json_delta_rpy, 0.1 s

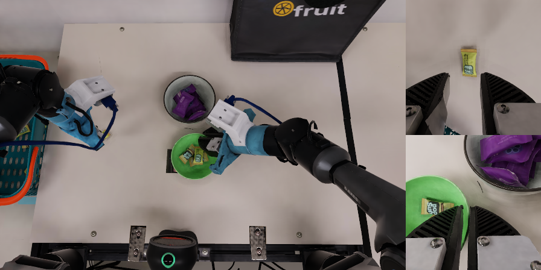R 286 -27 194, 22 64 -74, 85 -49 -17, 6. L 298 242 214, 1 1 -100, -73 -69 -1, 32. Camera 109 -25 847, 27 1 -96, 0 -100 -1

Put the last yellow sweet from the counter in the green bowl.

{"right": {"grip": 0.00}, "left": {"position": {"x": 0.3, "y": -1.0, "z": -8.0}}}
